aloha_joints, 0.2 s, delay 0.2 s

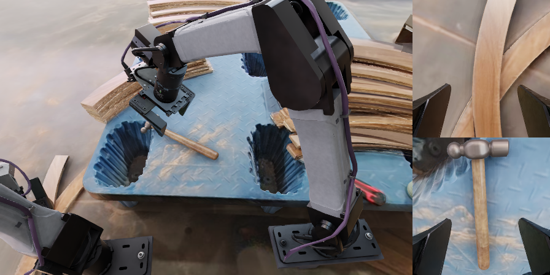R joints 44 118 92 -41 -3 -8, 324 87 203, 24 31 -92, 80 -61 0, 87. L joints 73 107 19 32 37 42, 159 466 73, 71 25 -65, 33 -94 -1, 87. Camera -137 12 666, 65 -3 -76, -7 -100 -2
[1.276, 1.865, 0.337, 0.558, 0.654, 0.736, 1.00, 0.765, 2.060, 1.603, -0.712, -0.058, -0.146, 1.00]

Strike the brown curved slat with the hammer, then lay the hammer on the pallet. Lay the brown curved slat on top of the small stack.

[1.280, 1.870, 0.327, 0.564, 0.675, 0.745, 1.00, 0.764, 2.061, 1.604, -0.711, -0.071, -0.153, 1.00]
